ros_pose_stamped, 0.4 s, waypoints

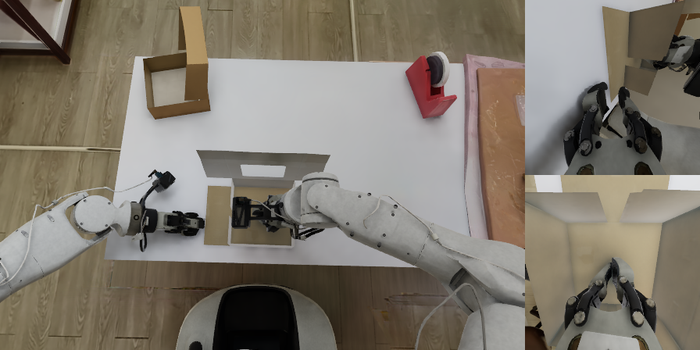R 371 -14 15, 1 51 -86, 100 -2 0, 0. L 350 143 22, 2 -82 -57, -2 -57 82, 19. Camera 231 -21 881, 28 0 -96, 0 -100 0
right_pose: {position: {x: 0.3711, y: -0.0141, z: 0.0154}, orientation: {x: -0.688, y: -0.677, z: -0.188, w: 0.183}}
right_gripper: {position: 0.0000}
left_pose: {position: {x: 0.3502, y: 0.1433, z: 0.0217}, orientation: {x: 0.885, y: -0.004, z: 0.012, w: 0.465}}
left_gripper: {position: 0.0186}

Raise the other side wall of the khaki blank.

right_pose: {position: {x: 0.3704, y: -0.0150, z: 0.0133}, orientation: {x: -0.689, y: -0.676, z: -0.185, w: 0.183}}
left_pose: {position: {x: 0.3473, y: 0.1432, z: 0.0154}, orientation: {x: 0.886, y: -0.004, z: 0.009, w: 0.464}}
left_gripper: {position: 0.0194}
